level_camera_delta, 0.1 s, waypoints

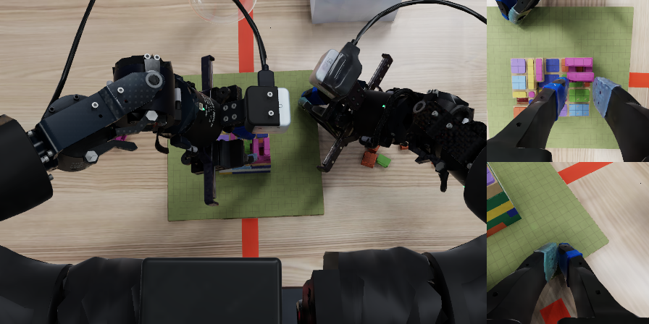R 66 836 335, -68 61 40, 51 0 86, 0. L -5 780 255, 49 87 2, 3 0 -100, 22. Camera 849, -1 96 29, 100 1 0

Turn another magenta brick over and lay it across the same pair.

R502506496500500500500 L496508498500500503489
